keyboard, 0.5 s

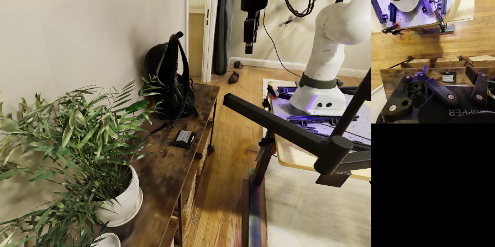R 217 181 641, 17 98 9, -37 15 -92, 81. Camera 656, 0 62 79, 100 0 0

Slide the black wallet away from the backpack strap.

> a48 f41 k1 q1 j2 x13
